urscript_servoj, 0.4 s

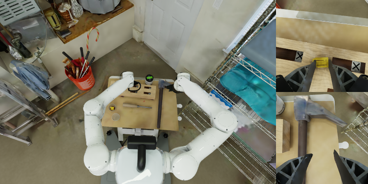R joints 24 -40 -32 -90 159 44 -55, 516 -259 186, 26 -1 -96, -8 -100 -1, 43. L joints 14 -70 -4 -59 -137 38 63, 607 99 85, 34 3 -94, 10 -100 0, 26. Camera -31 25 1220, 45 -1 -89, 3 -100 2
servoj([0.4215, -0.7007, -0.5670, -1.5646, 2.7791, 0.7655, -0.9563]) # right
rq_move(123) # right
servoj([0.2455, -1.2256, -0.0746, -1.0360, -2.3992, 0.6549, 1.1061]) # left
rq_move(175) # left

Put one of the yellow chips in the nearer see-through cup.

rq_move(122) # right
servoj([0.2400, -0.9923, -0.1011, -1.4439, -2.5215, 0.5588, 1.2851]) # left
rq_move(233) # left
